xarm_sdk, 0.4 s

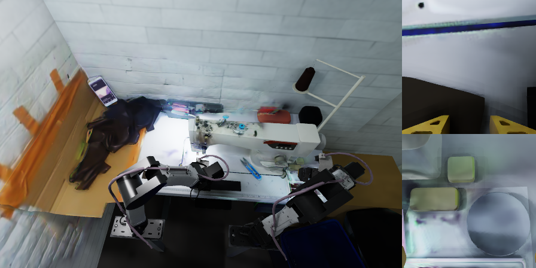R 278 -509 76, 58 1 -81, 0 -100 -2, 93. L 217 2 13, 34 1 -94, -6 -100 -3, 27. Camera -148 -4 962, 56 2 -83, 7 -100 3
right.set_servo_cartesian([277.6, -509.0, 76.1, -178.8, -35.7, -0.6])
right.set_gripper_position(844)
left.set_servo_cartesian([216.6, 2.0, 13.4, -178.3, -19.5, -4.1])
left.set_gripper_position(243)

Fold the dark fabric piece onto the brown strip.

right.set_servo_cartesian([277.3, -509.3, 76.0, -178.9, -35.6, -0.6])
right.set_gripper_position(850)
left.set_servo_cartesian([220.3, -1.6, 16.9, -178.7, -20.0, -4.0])
left.set_gripper_position(241)
